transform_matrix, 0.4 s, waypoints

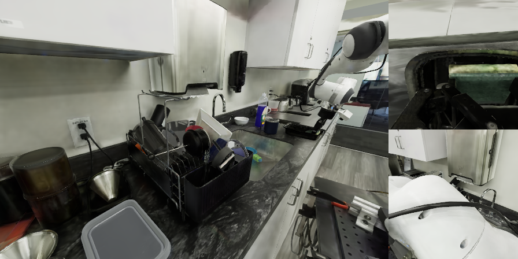R 186 -708 43, 20 -8 -98, 27 96 -3, 67. Camera 305 480 402, 54 -77 -34, -82 -58 -1
matrix: -0.942 0.270 0.198 0.186 0.258 0.963 -0.082 -0.708 -0.213 -0.026 -0.977 0.043; gripper: 0.067

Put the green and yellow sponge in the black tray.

matrix: -0.938 0.270 0.216 0.188 0.252 0.962 -0.109 -0.719 -0.237 -0.048 -0.970 0.035; gripper: 0.027
